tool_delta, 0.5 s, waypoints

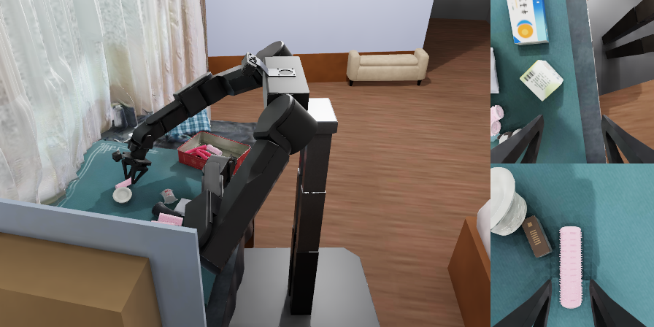R -431 1015 1380, -33 88 -33, -72 0 70, 39. L -61 918 1133, 7 96 25, 95 1 -30, 61. Base. Camera 1035, 0 56 83, 100 0 0

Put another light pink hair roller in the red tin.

R499499501500500500461 L500500500500500500501 B500500500
